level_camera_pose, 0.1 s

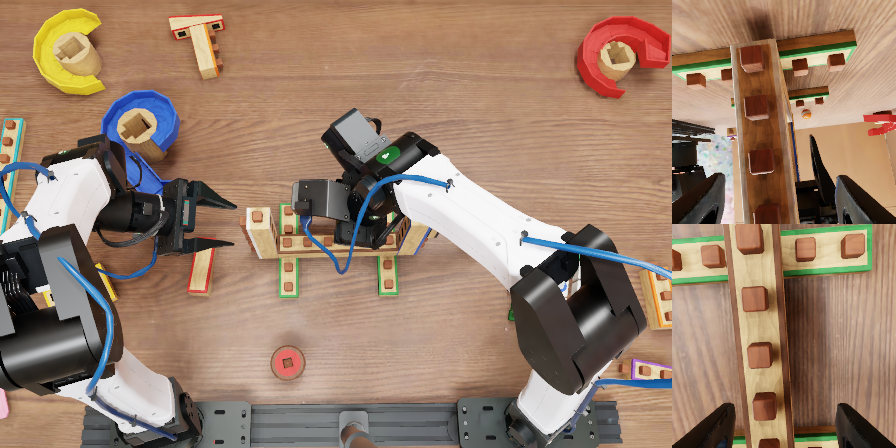R 27 819 261, -25 97 0, 4 1 100, 49. L -148 796 254, 82 57 5, 2 -13 99, 53. Camera 910, 2 95 31, 100 -2 0
R507705315475597500504501600049 L463699314582557505502487599053

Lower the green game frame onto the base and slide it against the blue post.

R506699322472596503515501599049 L460699313577564506511479597054
